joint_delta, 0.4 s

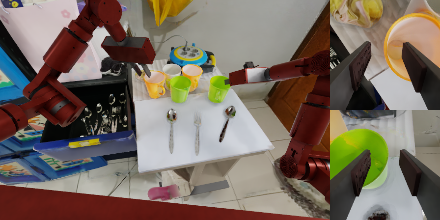R joints 151 -94 -86 -87 13 106 -9, 629 -212 94, 65 30 -70, 33 -94 -10, 35. L joints -157 -100 128 -71 -34 104 -33, 631 141 109, 32 -24 -92, -31 -94 14, 37. Torso joints 589. Base. Head 6 49. Camera 109 7 493, 65 6 -75, 9 -100 0

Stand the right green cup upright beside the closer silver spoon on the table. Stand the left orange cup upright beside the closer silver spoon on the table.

R490494490550493439496501 L521496511523515463509499 B500500500 E500500
